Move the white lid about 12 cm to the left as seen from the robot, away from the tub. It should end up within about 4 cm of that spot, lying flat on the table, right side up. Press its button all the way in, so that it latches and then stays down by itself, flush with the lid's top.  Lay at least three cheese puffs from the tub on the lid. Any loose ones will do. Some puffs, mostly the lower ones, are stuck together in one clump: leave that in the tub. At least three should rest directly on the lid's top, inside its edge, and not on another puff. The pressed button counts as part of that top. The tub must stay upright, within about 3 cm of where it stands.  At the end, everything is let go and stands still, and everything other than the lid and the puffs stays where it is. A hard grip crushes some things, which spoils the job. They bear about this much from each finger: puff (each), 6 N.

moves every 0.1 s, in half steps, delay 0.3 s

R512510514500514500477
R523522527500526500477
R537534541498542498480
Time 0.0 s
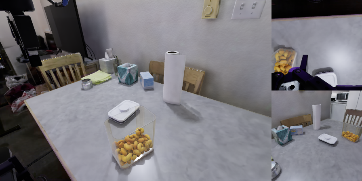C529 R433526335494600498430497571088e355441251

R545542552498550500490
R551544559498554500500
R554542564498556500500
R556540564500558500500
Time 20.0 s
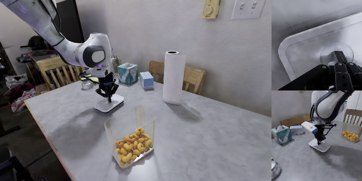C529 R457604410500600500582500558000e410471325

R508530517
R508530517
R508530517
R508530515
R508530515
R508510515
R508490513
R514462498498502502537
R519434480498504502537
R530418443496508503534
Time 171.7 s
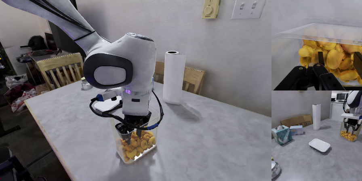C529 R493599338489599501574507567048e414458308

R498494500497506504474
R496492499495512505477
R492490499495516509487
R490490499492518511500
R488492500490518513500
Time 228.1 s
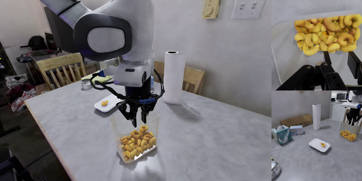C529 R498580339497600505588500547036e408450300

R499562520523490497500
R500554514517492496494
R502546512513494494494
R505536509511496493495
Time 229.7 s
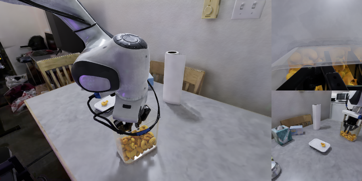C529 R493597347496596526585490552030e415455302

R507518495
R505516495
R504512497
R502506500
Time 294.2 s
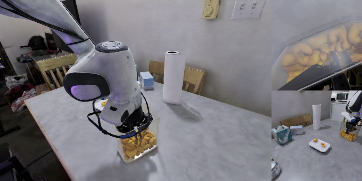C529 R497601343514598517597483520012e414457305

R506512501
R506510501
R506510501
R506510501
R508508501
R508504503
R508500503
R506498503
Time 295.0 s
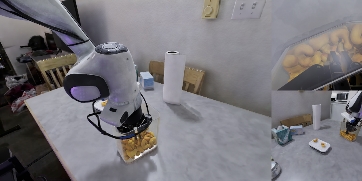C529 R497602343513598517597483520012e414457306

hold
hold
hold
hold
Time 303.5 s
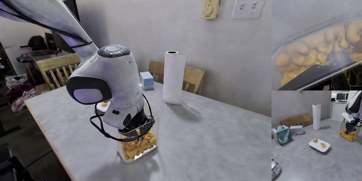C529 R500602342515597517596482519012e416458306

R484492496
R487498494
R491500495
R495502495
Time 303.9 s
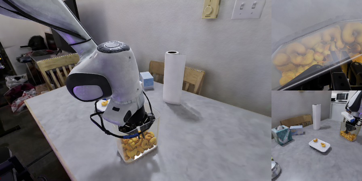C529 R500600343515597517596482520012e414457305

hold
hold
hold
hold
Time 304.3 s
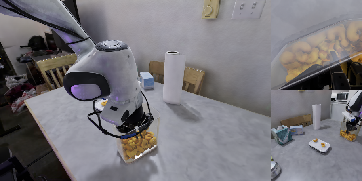C529 R498600342514598517597483519012e414456305

hold
R504500503
R504500503
R504500503
R504500503
R504500503
R504500503
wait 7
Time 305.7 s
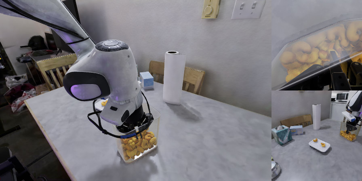C529 R498600342514598517597483519012e414456305

R501500496496500503506
R499498490493500507506
R498498486489500511506
R498498484486500512500
R498498484486502512500
R500500488487502510500
R501504492491500507500
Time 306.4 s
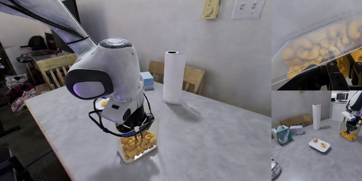C529 R498599340510599513597488521018e413456305

R503506496494500503500
R504508499
R504510499
R504510501
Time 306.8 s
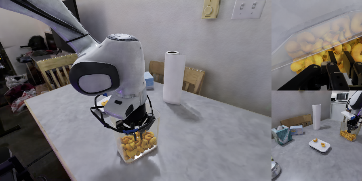C529 R497598339506599509598493521018e412456306

R504508501
R504506503
hold
hold
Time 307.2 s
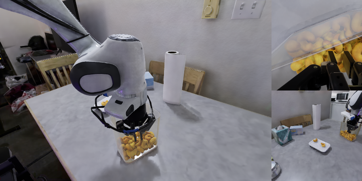C529 R498599339505600507598493521018e412457307

hold
hold
hold
hold
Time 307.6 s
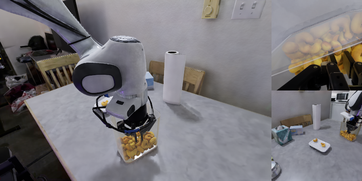C529 R498600339505600507598493521018e413457308

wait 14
R500494498496494501500
R502490498494490501500
R507486495490484501500
R511484495488482500500
R513486494486480502500
R513488492486480502500
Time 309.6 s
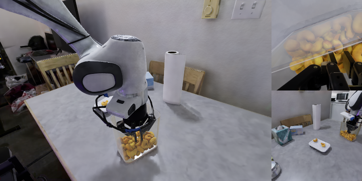C529 R498599338504600504597495525018e412457308

R515490494488482502500
R515494494490484501500
R512498498492490501500
R510502499496492499500
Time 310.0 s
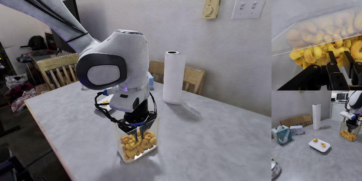C529 R498596337503600498594498534018e412457308

R510504501496494499500
R510506501
R510506501
R510506503
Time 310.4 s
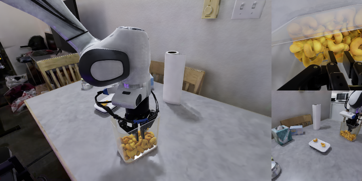C529 R499596336502600496593499537018e411457308

R508508503
R508508501
R504506499
R504504499
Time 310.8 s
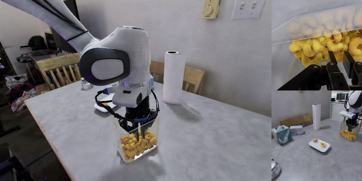C529 R499595336503600495593499538018e411457309

hold
hold
R498498502
R498498502
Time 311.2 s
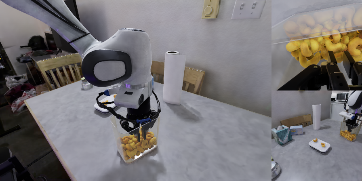C529 R500597336503600494592500539018e412458309

R496498501
R498500502502490500512
R500502500500480500512
R498504502500468500509
R496506501502462498500
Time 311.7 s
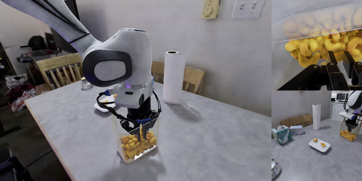C529 R500596336503600494592500540020e412458310

R496506501502458498500
R496508501502456498500
R496506499503458496500
R496506499503460494500
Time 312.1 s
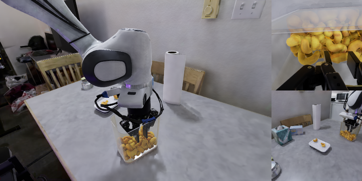C529 R500597336503600495584501555030e412458309

R494504499503466494500
R492502499503472494500
R492500499503482496500
R494496499503490496500
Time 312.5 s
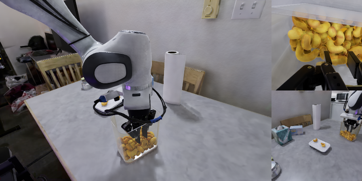C529 R500598337503600495571501570030e413458309

R494496499503494496500
R494494499503496496500
R494494501503498496500
R492494499
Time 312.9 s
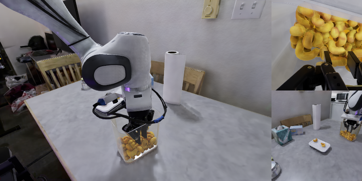C529 R500598336504600495567501575030e414458308

R492494499
R494494499
R496496499
hold
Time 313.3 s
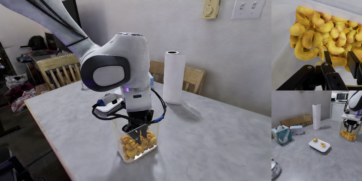C529 R500598337505600496565500576030e414458307

hold
R502504500
R502504500
R502504500
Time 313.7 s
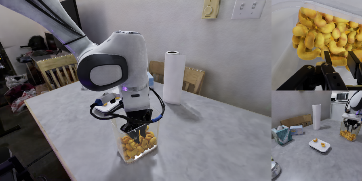C529 R499597336505600497565499576030e413457306

R502504500
R502504500
R502504500
R502504500
R502504500
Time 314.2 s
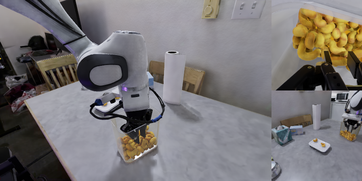C529 R499597336505600497566499575030e413457306

R502504500
R502504500
R502504500
R504502503
R504502503
R504500503
R504500503
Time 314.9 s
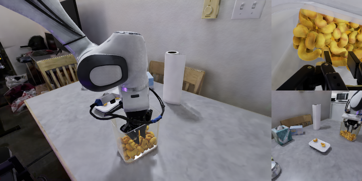C529 R499598336505600497566499575030e413457306

R504498503
R501500504500494500494
R497502506497490504494
R497504508497484506500
R495506507495480507500
R495508505495476507500
R496508503495476509500
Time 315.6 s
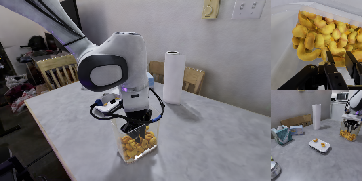C529 R499598337505600496564499576024e413457307

R496508501495478509505
R496506501497480510505
R496504499497484510500
R496502497499488510500
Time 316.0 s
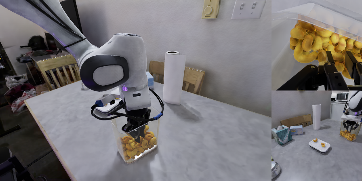C529 R499599339505600494557502582025e414458308

R497500496499490508500
R497500494499492508500
R497498494499494506500
R497498494499494506500
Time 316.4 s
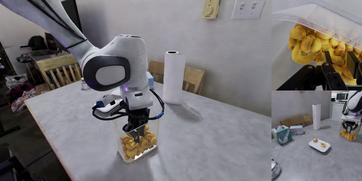C529 R499600339504600494554503584029e415459308

R499498496499494506500
hold
hold
hold
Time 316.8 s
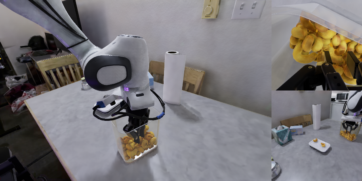C529 R498600339502600493552505585029e415459308

hold
hold
hold
hold
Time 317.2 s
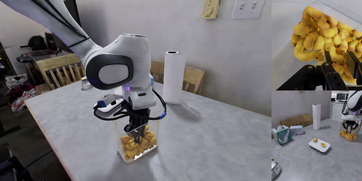C529 R498600338501600493551506586029e415459308

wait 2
R500504500
R500508500
R500510500
R500512500
R502512502
R502512502
R504512503
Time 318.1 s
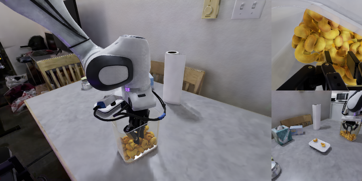C529 R498601338500600492550507586029e416460308

R504512503
R506510503
R505508505
R505506505
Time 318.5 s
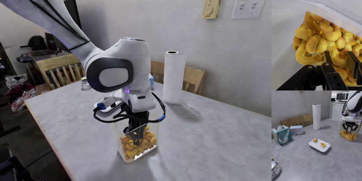C529 R497603338500600492550507586029e416460309

R505506505
R505504505
R503504504
R502502502
hold
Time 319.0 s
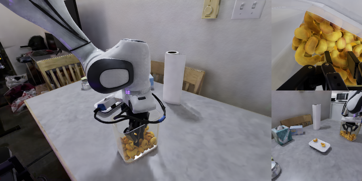C529 R498603338500600492550507586029e417461309

hold
hold
hold
hold
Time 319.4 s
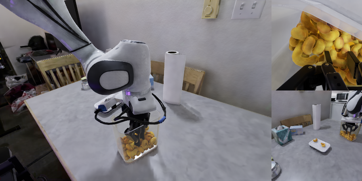C529 R498604338501600493551506586029e417461309

hold
hold
hold
hold
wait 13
